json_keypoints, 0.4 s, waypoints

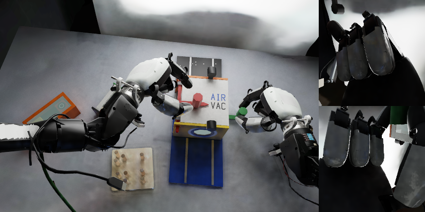R 489 -135 50, 11 94 -34, -99 12 0, 21, tips 47 94 67, 50 47 72, 28 75 5, 41 72 -10, 52 72 -28. L 457 17 151, 14 -97 -18, 99 14 -1, 41, tips 35 -105 75, 36 -37 77, 22 -73 10, 36 -72 -4, 50 -71 -18. Camera 163 20 731, 40 9 -91, 21 -98 0
{"right": {"points": [476.1, -246.9, 90.3, 509.8, -137.1, 49.9, 468.8, -132.3, 49.9], "thumb": [46.7, 94.4, 66.5], "index": [49.6, 46.9, 71.6], "middle": [28.0, 74.7, 4.9], "ring": [41.3, 72.3, -9.6], "little": [52.3, 71.8, -27.6]}, "left": {"points": [440.4, 133.8, 172.3, 487.4, 21.3, 150.4, 426.6, 12.5, 150.9], "thumb": [34.7, -104.6, 74.6], "index": [36.2, -36.5, 77.0], "middle": [21.5, -72.9, 10.3], "ring": [35.7, -72.0, -3.6], "little": [50.5, -70.6, -17.6]}}

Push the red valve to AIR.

{"right": {"points": [475.9, -246.9, 90.3, 499.2, -135.9, 49.9, 479.4, -133.5, 49.9], "thumb": [46.8, 94.3, 66.5]}, "left": {"points": [447.2, 107.7, 149.8, 495.7, -5.0, 127.5, 428.4, -13.6, 127.8], "thumb": [34.7, -104.5, 74.5], "index": [36.2, -36.7, 77.0]}}
